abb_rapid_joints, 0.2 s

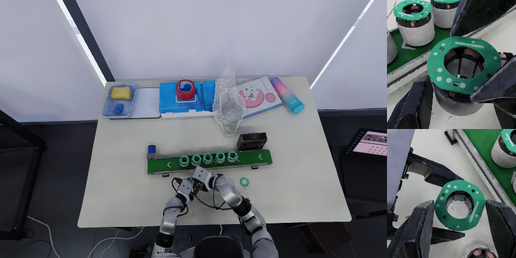R joints -47 -10 29 -4 0 71 43, 310 57 111, 28 65 -70, 91 -40 -1, 43. L joints -5 13 -10 -18 -1 37 -27, 312 63 73, 74 -52 -43, -57 -82 2, 44. Camera 51 51 1084, 46 1 -89, 0 -100 -2
T_ROB_R: MoveAbsJ [-46.9,-9.6,29.2,-4.2,-0.2,70.8,42.6], vmax, fine, tool0;
T_ROB_R: g_MoveTo 42.8;
T_ROB_L: MoveAbsJ [-5.1,13.3,-9.6,-18.2,-0.8,36.7,-26.5], vmax, fine, tool0;
T_ROB_L: g_MoveTo 44.2;

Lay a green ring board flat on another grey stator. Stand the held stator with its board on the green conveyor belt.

T_ROB_R: MoveAbsJ [-46.8,-9.6,29.2,-4.2,-0.2,70.8,42.6], vmax, fine, tool0;
T_ROB_R: g_MoveTo 34.6;
T_ROB_L: g_MoveTo 33.3;
